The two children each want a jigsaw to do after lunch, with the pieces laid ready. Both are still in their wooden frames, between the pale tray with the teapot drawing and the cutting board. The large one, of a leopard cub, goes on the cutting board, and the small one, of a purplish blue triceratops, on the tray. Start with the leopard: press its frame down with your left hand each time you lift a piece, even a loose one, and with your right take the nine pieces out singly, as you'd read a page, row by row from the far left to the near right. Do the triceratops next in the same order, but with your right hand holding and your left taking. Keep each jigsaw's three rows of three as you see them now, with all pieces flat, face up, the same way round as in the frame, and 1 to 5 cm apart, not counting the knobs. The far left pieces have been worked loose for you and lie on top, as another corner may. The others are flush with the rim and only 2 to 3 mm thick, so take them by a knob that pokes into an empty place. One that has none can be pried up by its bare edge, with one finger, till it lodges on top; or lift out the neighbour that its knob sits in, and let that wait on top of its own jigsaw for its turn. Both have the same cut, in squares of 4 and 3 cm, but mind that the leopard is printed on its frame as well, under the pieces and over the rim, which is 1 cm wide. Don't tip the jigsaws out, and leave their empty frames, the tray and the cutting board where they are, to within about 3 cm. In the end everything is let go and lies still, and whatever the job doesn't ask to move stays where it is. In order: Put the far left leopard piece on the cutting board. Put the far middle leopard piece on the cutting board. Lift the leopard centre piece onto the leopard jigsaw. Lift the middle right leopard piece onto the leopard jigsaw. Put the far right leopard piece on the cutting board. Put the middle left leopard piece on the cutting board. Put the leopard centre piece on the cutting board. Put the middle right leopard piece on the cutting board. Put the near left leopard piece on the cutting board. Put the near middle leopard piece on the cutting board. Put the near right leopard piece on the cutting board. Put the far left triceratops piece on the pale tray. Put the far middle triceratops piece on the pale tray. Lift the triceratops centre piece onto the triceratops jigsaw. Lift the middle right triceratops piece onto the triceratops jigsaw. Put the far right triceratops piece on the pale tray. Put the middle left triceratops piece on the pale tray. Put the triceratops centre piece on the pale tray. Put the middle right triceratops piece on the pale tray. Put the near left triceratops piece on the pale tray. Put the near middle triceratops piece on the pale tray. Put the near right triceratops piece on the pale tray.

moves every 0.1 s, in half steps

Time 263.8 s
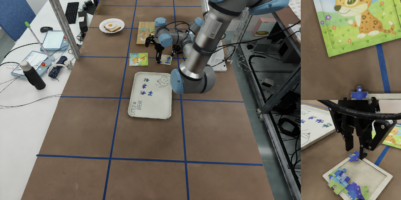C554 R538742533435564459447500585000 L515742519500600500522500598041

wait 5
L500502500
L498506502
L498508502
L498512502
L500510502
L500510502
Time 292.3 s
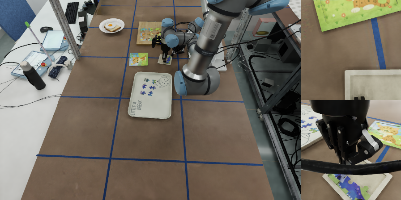C554 R538742533435564459447500585000 L526743519500600499521501598007

R500504502 L500478500
R500504502 L498482500
R500504502 L498488500
R500502502 L498494500
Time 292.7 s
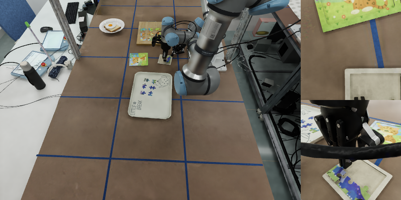C554 R538742533435564459447500585000 L526741519500600499521501598007

R500502502 L498496500
R500502504 L498496500
R500502504
R500502502
R500502502
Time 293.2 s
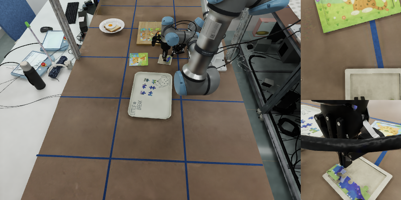C554 R538742533435564459447500585000 L526741519500600500521501598007

hold
R500502502
R500502502
R500502504
R500504504 L498486490
R500502502 L495470480
R500502502 L486464436
R500502502 L477462397
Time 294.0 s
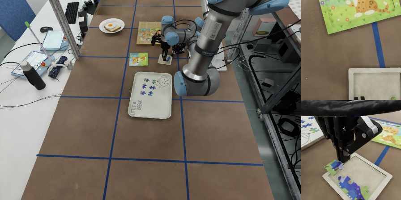C554 R538742533435564459447500585000 L525738516500600500521500598007

R500502502 L465472347
R500502504 L458482311
R500502504 L451490285
R500502504 L449494271
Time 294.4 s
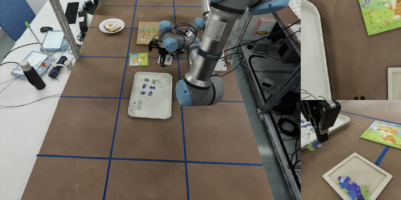C554 R538742533435564459447500585000 L520735495500600499521501598007

R500502502 L447496264
R500502502 L446496260
R500502502 L446498260
R500504502 L448500259
